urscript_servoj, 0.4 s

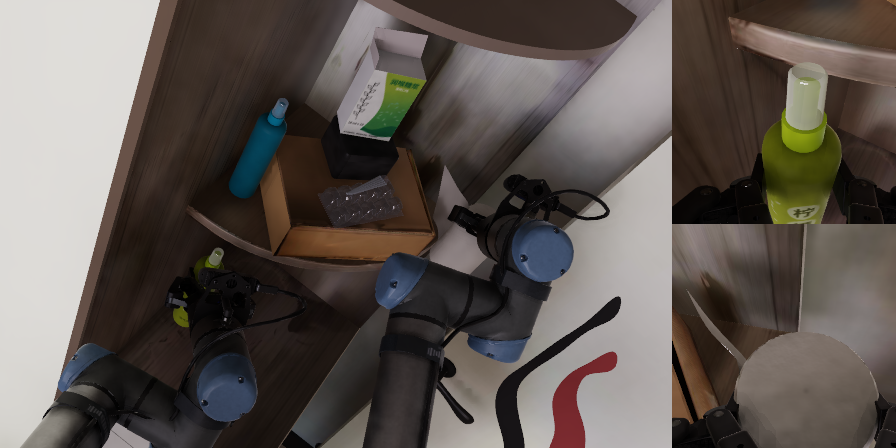R joints -110 -78 -85 -63 82 7, 447 -573 584, 60 -37 -71, -53 -85 0, 74. L joints -125 -85 -117 -12 112 -14, 458 -145 397, 84 -15 -51, -18 -98 0, 45. Camera -125 197 1415, 51 -44 -74, -22 -90 38
servoj([-1.9267, -1.3604, -1.4795, -1.0996, 1.4366, 0.1306]) # right
rq_move(40) # right
servoj([-2.1887, -1.4887, -2.0341, -0.2068, 1.9496, -0.2497]) # left
rq_move(125) # left

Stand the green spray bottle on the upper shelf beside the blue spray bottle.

servoj([-1.9292, -1.4058, -1.4446, -1.0857, 1.4639, 0.1026]) # right
rq_move(159) # right
servoj([-2.1891, -1.4640, -1.9750, -0.2934, 1.9578, -0.2563]) # left
rq_move(239) # left
